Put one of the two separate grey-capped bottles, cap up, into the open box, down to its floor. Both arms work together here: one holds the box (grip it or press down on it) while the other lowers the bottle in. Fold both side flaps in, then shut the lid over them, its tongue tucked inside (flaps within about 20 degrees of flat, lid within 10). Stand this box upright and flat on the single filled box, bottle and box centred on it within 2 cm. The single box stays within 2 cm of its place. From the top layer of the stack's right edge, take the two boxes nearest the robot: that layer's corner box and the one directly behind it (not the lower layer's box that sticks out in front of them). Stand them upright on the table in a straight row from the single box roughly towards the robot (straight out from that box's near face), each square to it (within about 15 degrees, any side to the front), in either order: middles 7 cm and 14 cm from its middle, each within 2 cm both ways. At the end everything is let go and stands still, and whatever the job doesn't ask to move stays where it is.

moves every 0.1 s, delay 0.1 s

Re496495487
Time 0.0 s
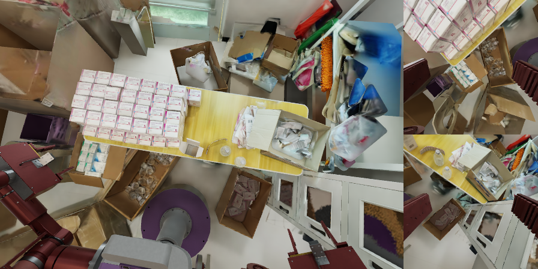C582 R580645197509583555588467536092e633637116 L370660250505596528561519423092e302649237

R498498500e490489474
R499496500e487486468
R499496500e486486469
R499497500e484486470
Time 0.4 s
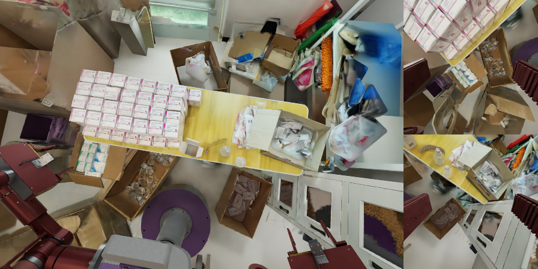C582 R581646197509584554588468536092e630633107 L370660250505596528561519423092e302649237

R499496500e483485471
R499496500e481485472
R499496500e480485473
R498496500
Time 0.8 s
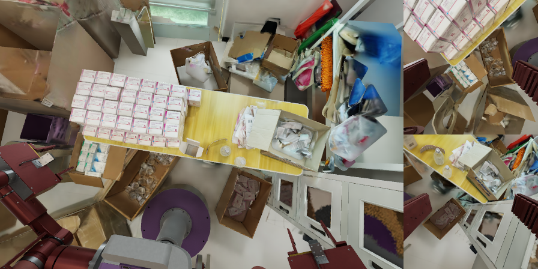C582 R580646197509584554587468536092e624628096 L370660250505596528561519423092e302649237

R499497500
R499498501
R498497501
R498497501
R498498501
R498498501
R498497500
R499497500
R499497501
R498497501
R498498501
R498498500
R493500504499497500500 L506502500
R487503508497495501500 L513504501501499498500
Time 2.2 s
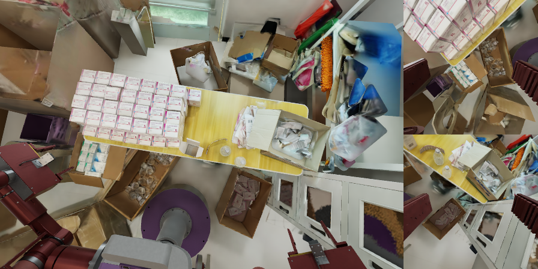C582 R580646197508584554587468536092e621625094 L370661250505596528561519423092e302649237

R472510515492490501500 L527509502502499496500e500492498
R460515522488485502500e494460536 L539513502502499495500e504490501
R451521528484482502500e490451551 L550515502503498493500
R446524531482480502500 L558518503504498492500
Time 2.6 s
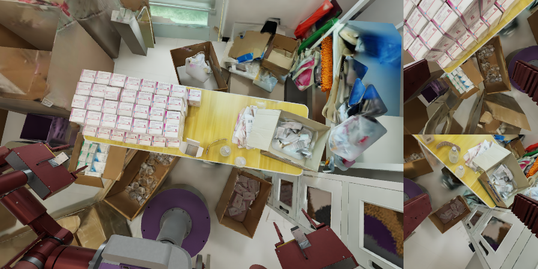C582 R568651204499590543580475555092e619613104 L383664251510595530564517425092e305647239

R449529535483480501500 L561520503504498492500
R453532538484481501500 L561520503504498492500
R460538540486483499492 L560520503504498492500
R466541543489484498492 L560520502504498492500e541510521
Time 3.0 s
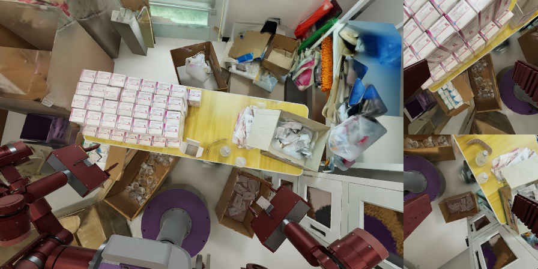C582 R548664218489598518561492579090e610596132 L409672253521591537569513429092e317646246

R474545545492486497490 L561520502504498492500e544513520
R479547546494487496492 L562521502503499492500
R485548546496488495489 L561520502503499492500
R488548546497489495491 L561520502504498492500
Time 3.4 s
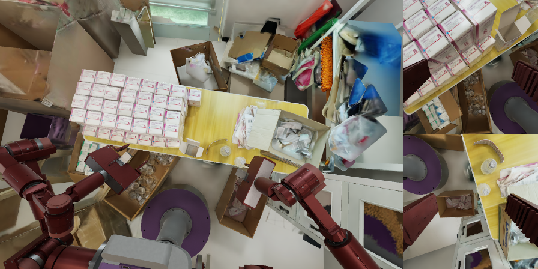C582 R539683237493600505544499590074e600592163 L434680255530585543573508432092e334650254

R489549546497490495490 L561520502504498492500
R489551545497491495492 L561520502504498492500e548520508
R490550533498494497495 L558525500506496491500e550525506
R490548523499496499500 L556531497507495491500
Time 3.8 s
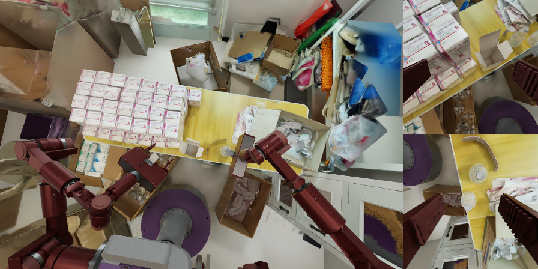C582 R535703255500600500531500595060e590598187 L460689257538578550577503436092e353655258

R493534513 L543541491512491490500
R494522507 L531550486517486489500
R496509504 L519556480520485490500e569543487
R496501502 L512557478521484491500e573554477
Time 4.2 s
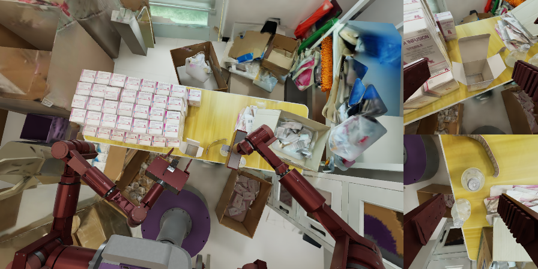C582 R534716259501600499528500596059e587604196 L476707254538559571588501452092e376666257

R496498501 L508553477518485492500
R496499502 L507545480516487493500
R497499502 L505530487511491495500
R497498502 L503519491506495497500e516530483
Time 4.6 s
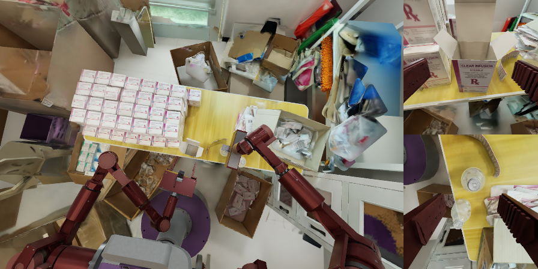C582 R534717259501600499528501596059e587604196 L479727247526536590596501472092e400684247

R496498502 L501508496502498498500e504520492
R496499502 L501504498
R497499502
R497499502
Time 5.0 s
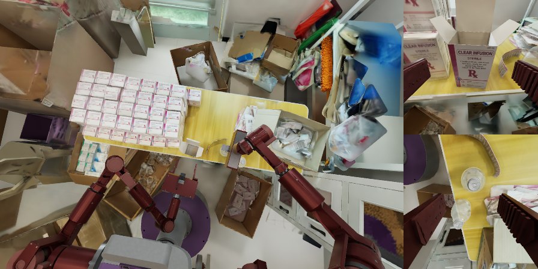C582 R534717259501600499528500596059e587604196 L479731246523532592597499476092e404691244

R496499502
R497499501
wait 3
R500507501
R500513502
R499522503500501500495
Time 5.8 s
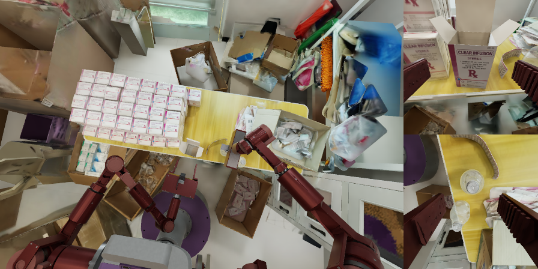C582 R533718260500600500528500596059e586605197 L479731246523532592597499476092e404691244

R498528503500501500495
R496528502500500500491
R495524501500500500493
R497517500
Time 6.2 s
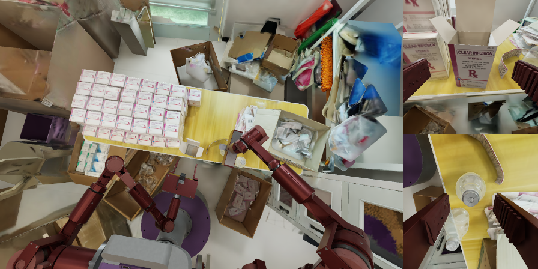C582 R532728261500600500529500596048e585609202 L479731246523532592597499476092e404691244

R499511500
R500506500500500500495
R500503500500500500495
R499501500500500500490
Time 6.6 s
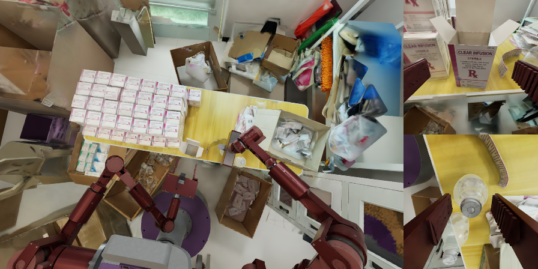C582 R531732261500600500529500596043e584611204 L479731246523532592597499476092e404691244

R500501500500500500490
R500500500500500500490
R500500500500500500490
R500500500500500500490
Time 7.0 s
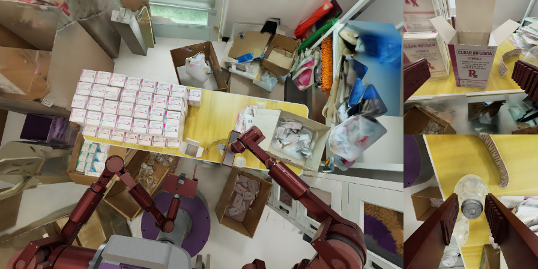C582 R531733261500600500529500596028e584611204 L479731246523532592597499476092e404691244

R500500500500500500490
R500500500500500500490
R500500500500500500495
R500493500500500500495 L500506502502500500500
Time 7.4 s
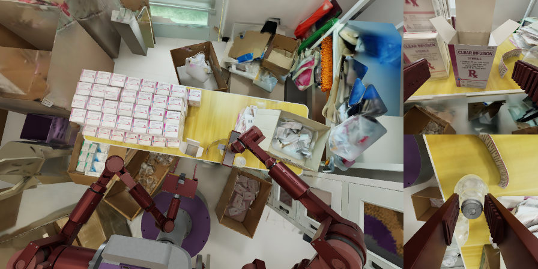C582 R531733261500600500529500596027e584611203 L479731246523532592597499476092e404691244

R500486500500500500495 L501512505
R500469499500500500505 L502520510503501499500
R499454499 L504524514504502499500e490518499
R497445494 L505519518e487518500
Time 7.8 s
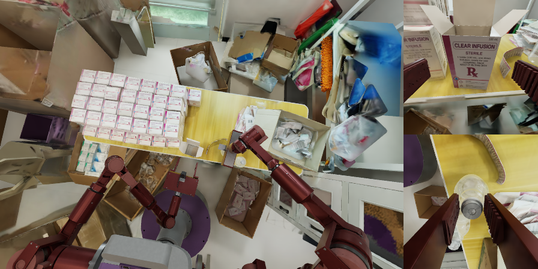C582 R532724261501600499529500596027e584607200 L480736249525528593597500474092e403692244

R495443488 L505513520
R482454489 L506508524
R470467490 L508506527
R454474490 L507504523e491504503
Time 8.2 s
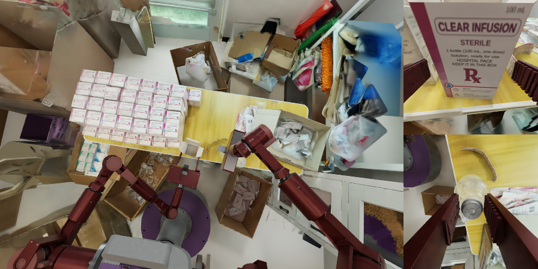C582 R527704257500600500529500596027e582599193 L483742257525527593596500474092e399696244

R443475490 L505502517e491507501
R440484498 L502502508500499500495
R441493506 L500502502500499500495
R446501512500501500500 L500501500500500500491
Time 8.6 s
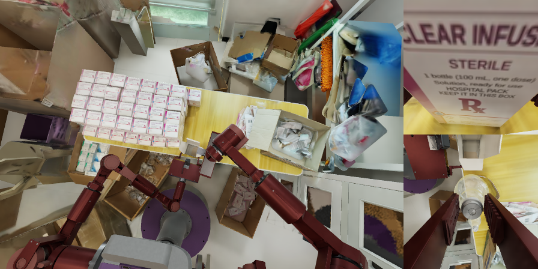C582 R504695255500600500529499596027e568595196 L485743264525526593597500474088e396697245

R451505515 L500500500500500500491
R466505511 L500500500500500500491e495508499
R479504506 L500500500500500500491e494509498
R491502502 L499501500500500499491
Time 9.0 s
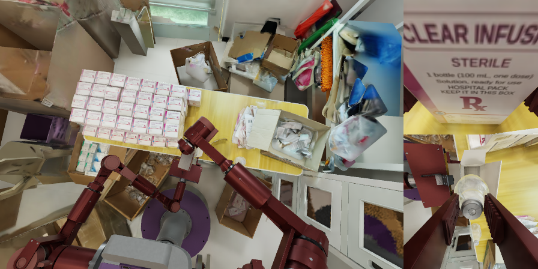C582 R486697260500600500530500595027e554598203 L485742263525526593597500474075e396698245

R498500501 L500501500500500499491
L500501500500500500491
L500500500500500500495
L500500500500500500495
